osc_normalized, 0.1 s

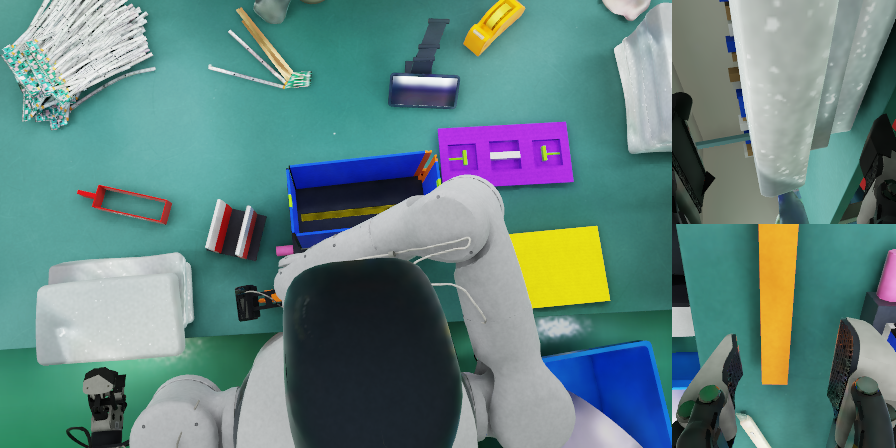R 198 106 101, 1 15 -99, 99 11 3, 54. L 47 487 125, 97 4 -24, -24 -1 -97, 92. Camera 147 17 1279, 16 -1 -99, -6 -100 0

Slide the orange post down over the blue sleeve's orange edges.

[-0.007, 0.002, -0.027, -0.009, 0.003, -0.014, 0.10, 0.000, 0.000, 0.000, 0.000, 0.000, 0.000, -0.50]
